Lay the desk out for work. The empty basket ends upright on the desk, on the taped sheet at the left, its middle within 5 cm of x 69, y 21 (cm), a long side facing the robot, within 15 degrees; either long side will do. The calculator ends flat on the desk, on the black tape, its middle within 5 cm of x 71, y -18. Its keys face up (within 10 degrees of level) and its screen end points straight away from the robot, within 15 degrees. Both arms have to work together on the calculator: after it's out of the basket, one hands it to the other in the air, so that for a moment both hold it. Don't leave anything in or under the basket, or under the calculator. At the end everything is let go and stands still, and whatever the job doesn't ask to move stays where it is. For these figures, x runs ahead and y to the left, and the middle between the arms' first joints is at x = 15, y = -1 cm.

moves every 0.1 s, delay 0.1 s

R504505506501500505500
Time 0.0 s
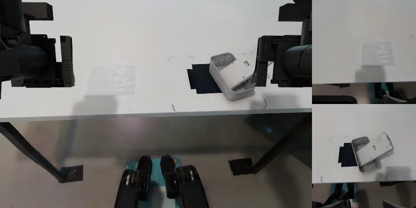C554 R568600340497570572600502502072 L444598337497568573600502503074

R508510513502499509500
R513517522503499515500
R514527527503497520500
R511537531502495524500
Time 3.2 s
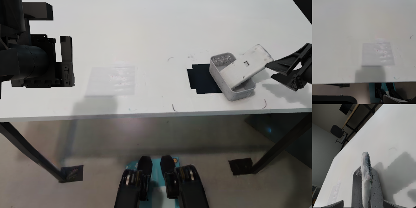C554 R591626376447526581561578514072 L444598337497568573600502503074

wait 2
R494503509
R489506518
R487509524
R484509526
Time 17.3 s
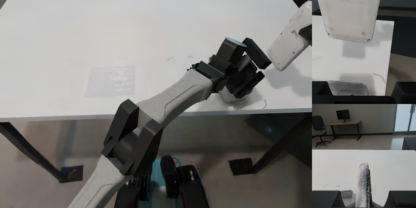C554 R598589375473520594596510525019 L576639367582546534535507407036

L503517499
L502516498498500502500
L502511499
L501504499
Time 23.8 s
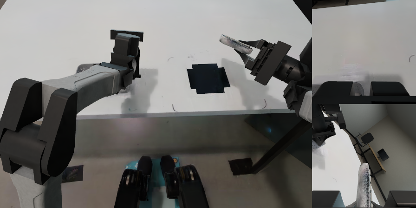C554 R556602374424502565535417544019 L478641389495551586600508501002

R469516495526487485490 L495505510503498500499
R469514494526487485490 L496506509503498500499
R471512494525488486490 L496507509
R478509493521491488490 L496506507
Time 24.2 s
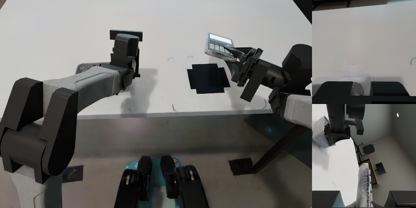C554 R548607375416501554519407530019 L478641390494549587600508502002

R481508493519492490490 L497505505
R484509494516493491490 L498503502
R485510494514494492490
R485511495512495493490
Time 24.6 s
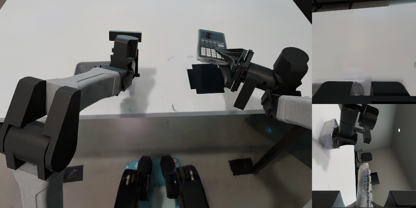C554 R543609374412501547509402517019 L477642392493547588600508504002

R488507495511496495490 L500502499
R489506495510496495490 L500502499
R489506496510496495490 L501502499
R488507496510496495490
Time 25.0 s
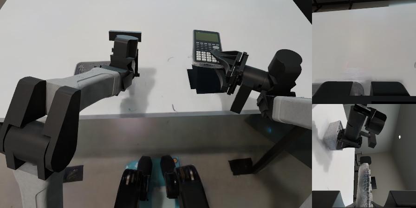C554 R540611374410501544504401511019 L477642392493547588600508504002

R489506496509497496490
R492504497507498497490 L500502499
R495501497507499498490
R496500497506499498490
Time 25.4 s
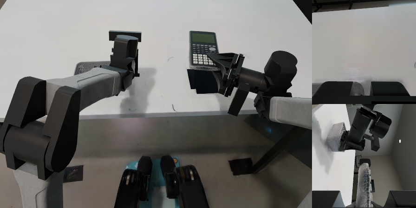C554 R538612373409502541501400507019 L477642392493547588600508504002

R496501497505499498490
R497502497504499498490
R497502498503499499490
R498503498
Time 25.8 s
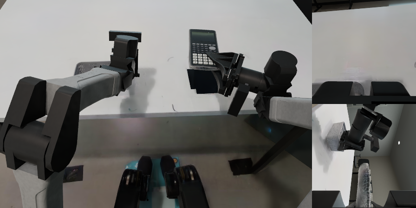C554 R538612373409502541500400504019 L477642392493547588600508504002

R498503498
R499504498
R500504498
R500503499
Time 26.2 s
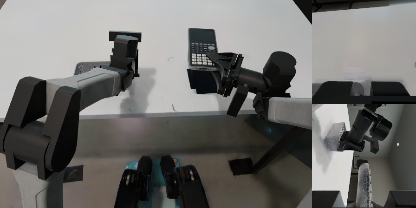C554 R537612373408501540500400502019 L477642392493547588600508504002

R500502499
hold
hold
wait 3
L500500500499500500540
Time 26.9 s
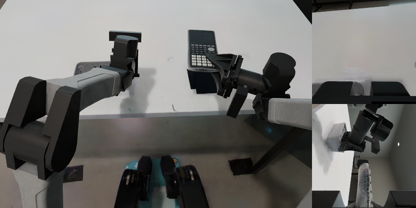C554 R537612373408501540500400502019 L477642392493547588600508504002

L500500500499500500540
L500500500499500500540
L501499500500500500540
L501497500500500500524
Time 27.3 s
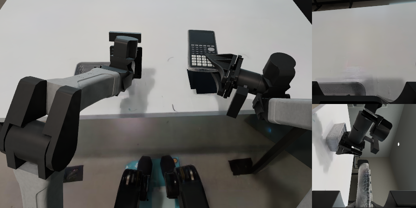C554 R537612373408501540500400502019 L477643392493548588600508504054

L501497500500500500514
L501497500
L501496501
L502496501
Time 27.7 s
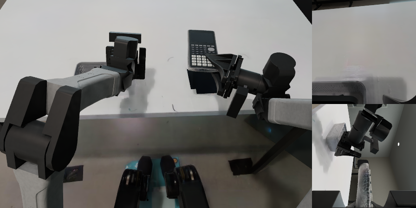C554 R537612373408501540500400502019 L476643391493549587600508504073

L502495502
L502495502
L502495502
L502482501503501497500
L502469501504502495500
L502451499505503492500
L501432499507503489500
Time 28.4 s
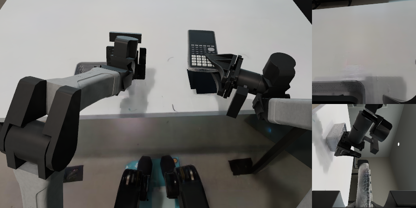C554 R537613373408501540500400502019 L477643391494550587600508502073

L502416497510503484500
L502426497510502486500
L504429494510503485500
L511448488507506481500
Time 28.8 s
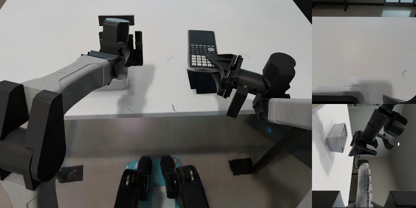C554 R537613373408501540500400503019 L477626392501544590600496500073

L515459483505508477500
L519466479505509474500
L521473476504510473500
L524479477505510471500
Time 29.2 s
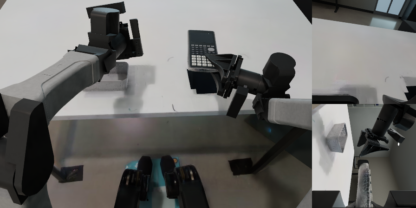C554 R537613373408501540500400503019 L481617388515540590597477494073

L526481480506511470500
L527479480507511470500
L527475481507511470500
L527470482507511469500
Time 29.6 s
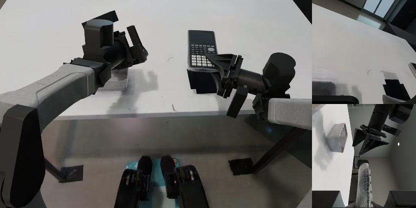C554 R537613373408501540500400503019 L488620382533537587587453487073

L527466483506511469500
L526467483504511470500
L525469483502511470500
L525473483500512471500
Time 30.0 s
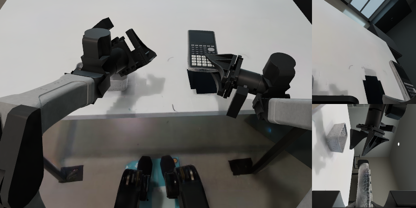C554 R537613373408501540500400503019 L496618378549527583570431481073

L524478483497512472500
L523484485494513474500
L522492486490514476500
L522500488487514477500
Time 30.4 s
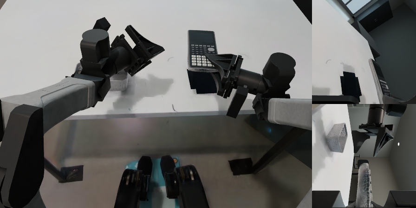C554 R537613373408501540500400503019 L504612375563516576548415477073

L522501489485515478500
L522496490486515478500
L522489491488515478500
L523484492489515478500
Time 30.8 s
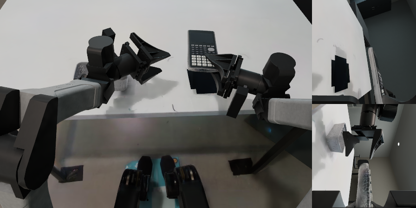C554 R537613373408501540500400503019 L510617372575515564528405490073

L525484492490515479500
L529485495491513482500
L533487498493512484500
L536487501496509489500
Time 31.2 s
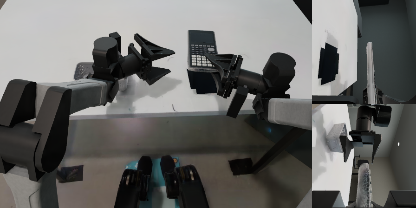C554 R537613373408501540500400503019 L515616372583509555510400501073

L534488504499506492500
L523489503501503495500
L519492505502501497500
L516495507502500498500
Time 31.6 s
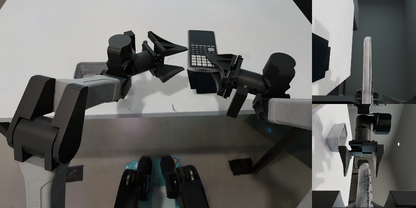C554 R537613373408501540500400503019 L524614374587505549503400504073

L517497508
L515500506
L514502505
L512503506
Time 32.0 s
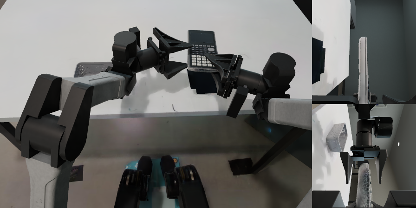C554 R537613373408501540500400503019 L528612375588503547502400501073

L512503507
L513503506
L513504506498498499500
L512504505498498499500
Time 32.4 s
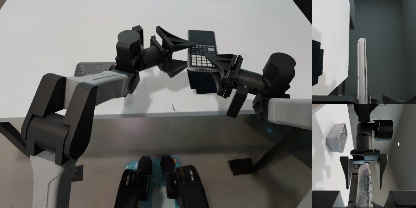C554 R537613373408501540500400503019 L530612377588502547502400500073

L509505504498498499500
L506504503498498500500
L505503503
L504502502
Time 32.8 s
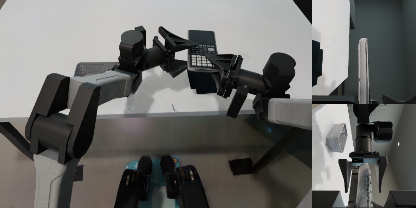C554 R537613373408501540500400503019 L532613378588502547502400501073

L504502502
L504503501
L503503501
L502502500
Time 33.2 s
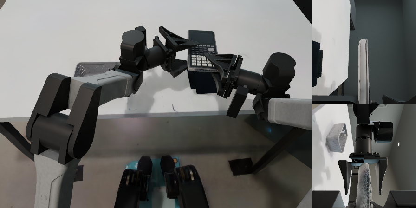C554 R537613373408501540500400503019 L532613378587503548502400502073

hold
hold
hold
hold
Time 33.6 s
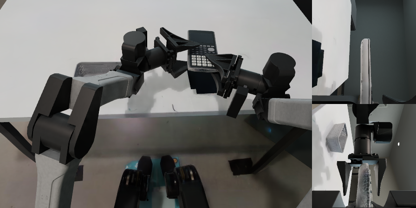C554 R537613373408501540500400503019 L533614378587503549502400503073

L499499500500500500460
L500499500500500500460
L500499500500500500460
L500499500500500500463
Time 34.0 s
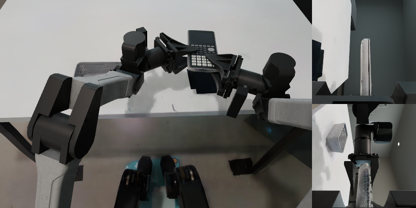C554 R537613373408502540500400504019 L533613378587503549502400503029

R500497501 L499501500500500500480
R500497501 L499500500501500500482
R500497500 L499500500501500500482
R500497500 L499500499501500500482
R500497500
R500497501
R500497501
R500497500
R500497501
R500497500
R500497501
R500497500
R500497500
R500498500
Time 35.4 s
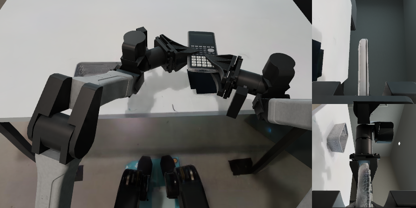C554 R537613373409502540500400504019 L533613378587503549502400503019

R500498500
R500498501
R500498501
R501498501501500500536
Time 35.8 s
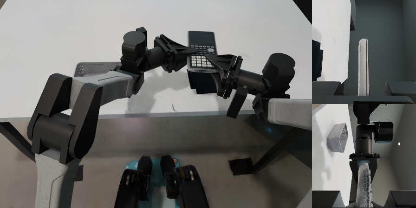C554 R537613372408502540499400503019 L533613378587503549501400503018

R500498501501500500536
R501498501501500500533
R501504501498501500512 L501495501
R501508500496501500500 L501493502
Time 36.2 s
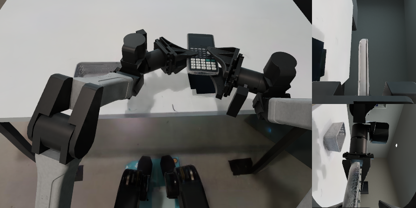C554 R537611373408500540500400499057 L533615378587504549503400504018

R501508500496501500500 L501493502
R501507500497501500500 L501493502
R501507500497501500500 L501493502
R501507500497500500500 L500493502
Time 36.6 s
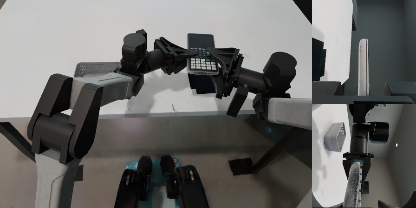C554 R537611373408500540500400500055 L533615378587504549502400504018

R500507500497500500500 L501493502
R500507500497500500500 L501494501
R512507495497500500500 L500495501
R523507490497500500500 L500498500
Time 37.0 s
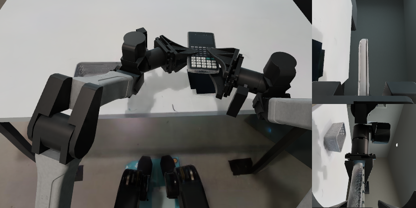C554 R537611373408500540500400500055 L533614378587504549502400503018

R534506483496501500500
R541504478496501500500
R538502476496500500500
R533498474493503500500
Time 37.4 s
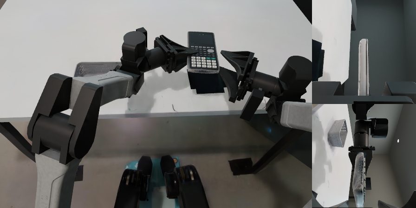C554 R548611370410501544500400503055 L533614378587503549502400503018

R531496472490507500500
R523497475489507500500
R524496477486510500500 L505506503500499504490
R528501479482514501500 L510513506500498508490
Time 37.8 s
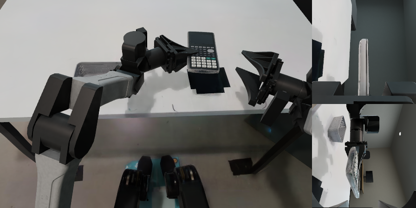C554 R559605363414504551500400507055 L533614378587504549502400503018

R532502479479517502500 L518525510501497514490
R535500480480519501500 L525538513500496519490
R529502485482517501500 L529553515498496523490
R524502490485514500500 L529563515496495526490
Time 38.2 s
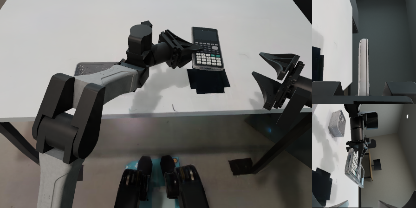C554 R567601355422511562503402522055 L538614382586509551511401498018

R517505495489510500500 L519559511495495522490
R512507498492507500500 L515559510495494523490
R508506500495504500500 L513556510496494522490
R506503501498503499500 L512547511498495519490
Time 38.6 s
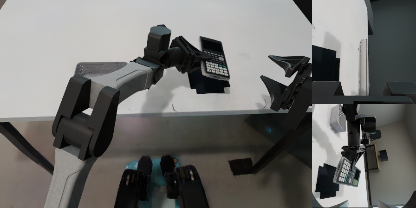C554 R571602353428517567506405532055 L546626385580526554530405501018

R506499502 L510546506498496516490
R506498503 L507544502497498514490
R505497502 L505541501498498512490
R503497502 L503537501498499510490
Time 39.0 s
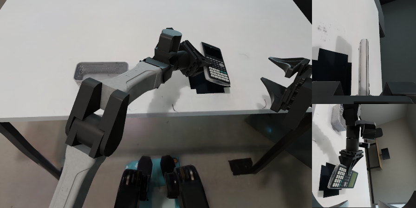C554 R572602353429519568507406533055 L549635388574536557542409502018

R502498501 L502529500498499508490
L503524499499500506490
L503521498500500505490
L504521498500500504490
